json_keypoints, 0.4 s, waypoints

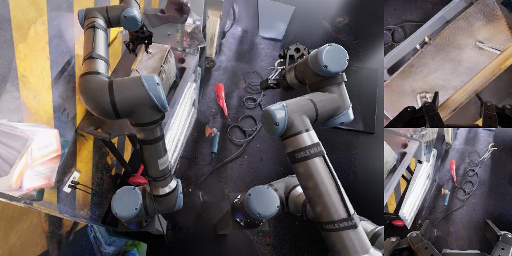R 377 -305 1285, 47 1 -88, 2 -100 0, 88. L 720 266 1146, 0 0 -100, -57 82 1, 58. Camera -149 22 1900, 50 -2 -87, 0 -100 1
{"right": {"points": [320.7, -305.7, 1390.6, 375.9, -251.2, 1284.4, 377.9, -358.7, 1284.7]}, "left": {"points": [720.3, 265.7, 1266.1, 697.3, 298.4, 1146.4, 742.2, 234.1, 1145.9]}}

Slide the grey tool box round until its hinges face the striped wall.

{"left": {"points": [717.1, 263.6, 1264.6, 691.8, 302.0, 1144.6, 741.6, 224.2, 1144.7]}}
